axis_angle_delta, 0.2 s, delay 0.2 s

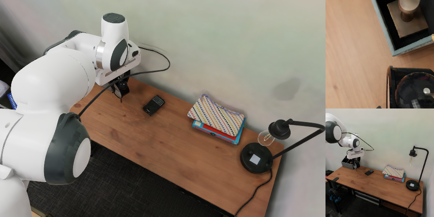R 660 178 103, -15 6 -99, 92 -37 -16, 49. Camera 267 -212 929, 41 19 -89, 43 -90 0

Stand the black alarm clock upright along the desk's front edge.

position: -2.7 0.2 -0.1; rotation: -0.03 0.96 -0.28 0.3; gripper: 0.7
